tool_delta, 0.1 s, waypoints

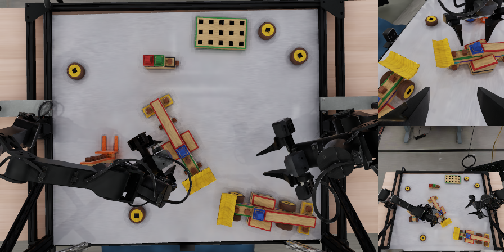R 181 653 -87, -74 61 -27, -33 1 94, 44. L -71 814 -85, 44 86 25, -49 0 87, 78. Camera 858, 0 100 0, 100 0 0

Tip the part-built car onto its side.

R499500500500500500501 L501499516500500500501
